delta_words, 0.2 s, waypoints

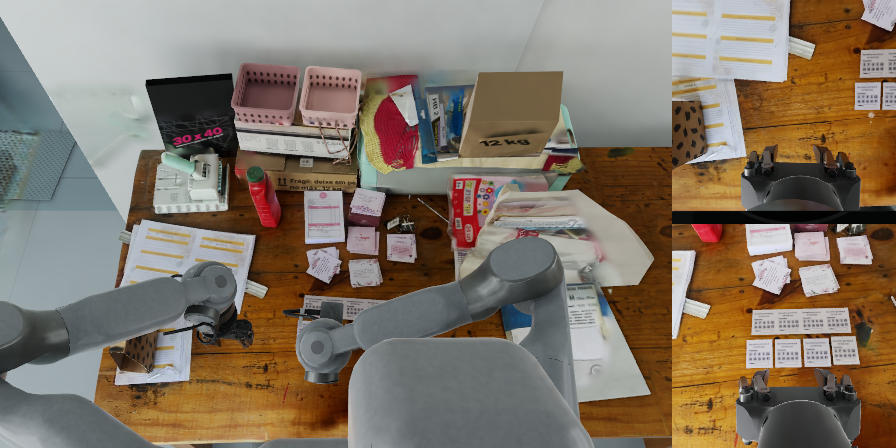R 2 1216 390, 3 94 34, 100 0 -7, 68. L -210 1182 368, -1 100 0, 100 1 -6, 55. Camera 1297, 1 87 49, 100 -1 0

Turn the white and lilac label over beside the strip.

R left 2 up 6 near 2 tipaway 0 open 1 L right 0 close 1
